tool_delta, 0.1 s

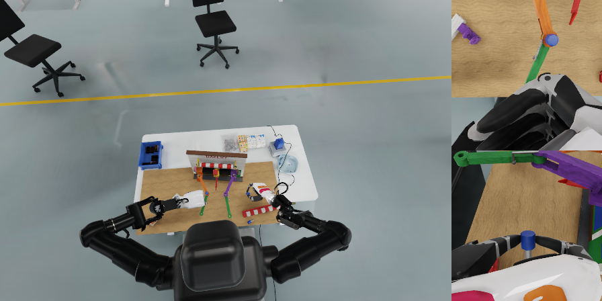R 123 1123 345, -72 69 -8, -21 -10 97, 14, tips -24 126 187, -26 163 194, -32 130 140, -50 131 137, -69 135 136. L -140 1080 279, 5 99 11, 99 -6 10, 22, tips 25 125 189, 26 169 194, 33 132 138, 50 134 137, 68 137 134. Camera 1314, 0 87 49, 100 0 0

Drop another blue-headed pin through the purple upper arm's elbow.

R553506505501524501486t500500500 L518450504501500497506t500500500
